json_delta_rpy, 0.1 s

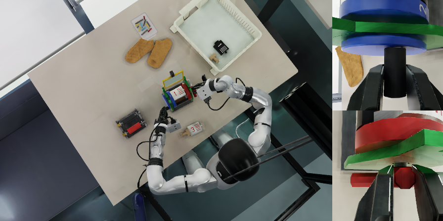R 350 -64 119, 36 61 -71, 91 -7 41, 13. L 349 99 92, 65 -63 -42, -51 5 -86, 16. Camera 188 191 1474, 11 -7 -99, -55 -84 0

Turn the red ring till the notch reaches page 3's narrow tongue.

{"right": {"position": {"x": 2.1, "y": -0.3, "z": 0.7}, "rotation": {"roll": 0.4, "pitch": 3.5, "yaw": 0.0}, "grip": 0.00}, "left": {"grip": 0.14}}
